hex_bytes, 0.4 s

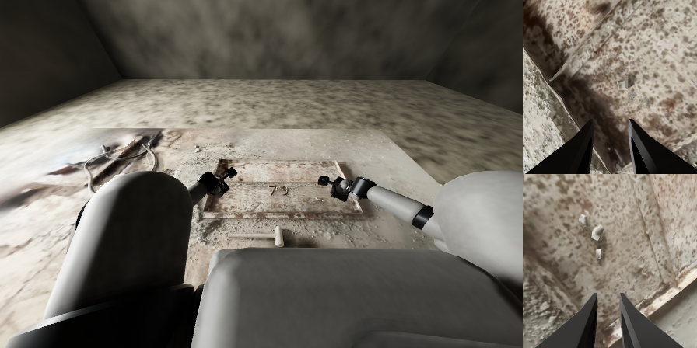R 366 603 449, 1 91 42, 43 -38 82, 20. L -204 602 479, 0 86 51, 70 36 -62, 31. Base. Camera 743, 0 72 69, 100 0 0

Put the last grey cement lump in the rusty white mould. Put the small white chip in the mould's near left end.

done
